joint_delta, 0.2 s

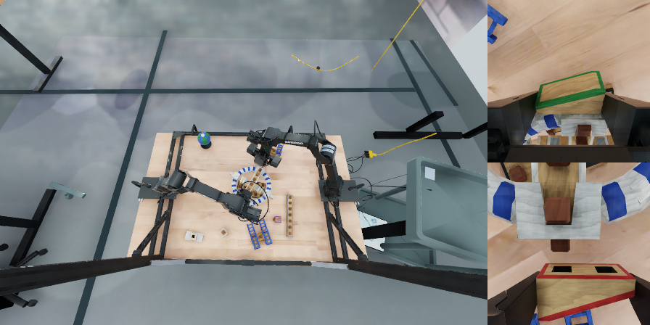R joints -24 121 99 -67 -8 -84, 149 -72 91, -12 9 -99, 50 86 1, 63. L joints -18 126 104 -66 -16 -80, -99 32 80, 25 -12 -96, 48 88 1, 63. Camera -290 22 1046, 41 1 -91, 2 -100 0

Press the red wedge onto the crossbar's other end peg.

R504503504497496504459 L500500500500500500459
